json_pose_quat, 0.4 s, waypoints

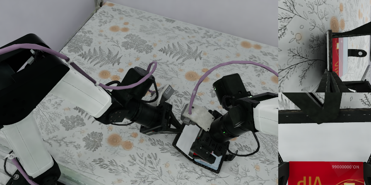R 281 4 23, 2 40 -91, 100 -6 -1, 85. L 284 65 46, 30 -78 -55, -2 -58 81, 2. Camera -119 -4 703, 56 26 -78, 42 -91 0
{"right": {"position": [0.281, 0.004, 0.023], "rotation": [0.144, -0.712, -0.671, -0.148], "gripper": 0.085}, "left": {"position": [0.284, 0.065, 0.046], "rotation": [0.454, 0.878, 0.058, 0.139], "gripper": 0.002}}

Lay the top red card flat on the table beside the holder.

{"right": {"rotation": [0.143, -0.712, -0.671, -0.147], "gripper": 0.081}, "left": {"position": [0.285, 0.068, 0.040], "rotation": [0.491, 0.859, 0.060, 0.133], "gripper": 0.000}}
